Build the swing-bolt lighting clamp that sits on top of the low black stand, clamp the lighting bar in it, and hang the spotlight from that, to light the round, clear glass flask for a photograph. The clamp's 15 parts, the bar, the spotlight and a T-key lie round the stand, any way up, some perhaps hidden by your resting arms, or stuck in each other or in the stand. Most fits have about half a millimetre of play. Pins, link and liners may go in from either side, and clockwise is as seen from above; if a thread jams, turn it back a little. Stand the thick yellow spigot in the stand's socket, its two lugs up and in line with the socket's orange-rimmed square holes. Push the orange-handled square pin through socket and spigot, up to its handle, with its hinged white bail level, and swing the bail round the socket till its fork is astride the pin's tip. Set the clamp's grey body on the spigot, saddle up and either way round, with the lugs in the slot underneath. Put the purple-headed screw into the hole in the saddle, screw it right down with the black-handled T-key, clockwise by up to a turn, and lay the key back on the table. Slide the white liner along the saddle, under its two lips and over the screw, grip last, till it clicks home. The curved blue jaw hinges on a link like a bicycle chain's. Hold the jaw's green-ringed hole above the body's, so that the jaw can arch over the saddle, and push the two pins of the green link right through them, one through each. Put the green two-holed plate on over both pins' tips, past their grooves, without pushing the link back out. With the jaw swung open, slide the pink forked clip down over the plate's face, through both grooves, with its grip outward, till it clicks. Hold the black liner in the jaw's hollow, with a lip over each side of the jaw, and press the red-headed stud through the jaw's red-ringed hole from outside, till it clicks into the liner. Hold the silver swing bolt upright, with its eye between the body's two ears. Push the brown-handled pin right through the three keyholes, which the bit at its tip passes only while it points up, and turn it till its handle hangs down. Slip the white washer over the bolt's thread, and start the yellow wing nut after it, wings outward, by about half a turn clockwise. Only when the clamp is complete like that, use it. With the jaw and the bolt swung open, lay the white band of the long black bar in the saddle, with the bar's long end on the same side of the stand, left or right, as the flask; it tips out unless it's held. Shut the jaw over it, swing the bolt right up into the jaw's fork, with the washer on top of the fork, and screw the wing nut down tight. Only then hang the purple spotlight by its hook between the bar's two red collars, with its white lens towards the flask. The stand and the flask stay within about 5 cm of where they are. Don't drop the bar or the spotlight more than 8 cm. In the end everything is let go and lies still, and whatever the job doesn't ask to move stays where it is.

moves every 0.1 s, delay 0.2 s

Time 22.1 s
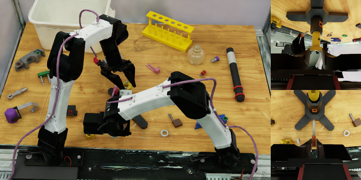C550 R492790452510570570599498488014 L498767479528587459578504563040

L503505497
L503505497
L503504497
L502503498
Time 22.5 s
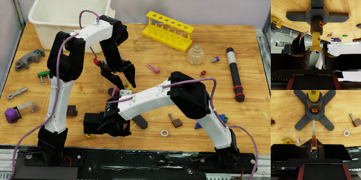C550 R492790452510570570599498488014 L498767479528587459578504563040

hold
L501498499
L501497499
L501496499
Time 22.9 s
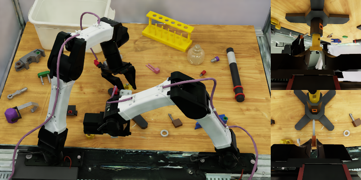C550 R492790452510570570599498488014 L498769478528587460577505563040

L500496499
L500496499
L500496499
L500497499
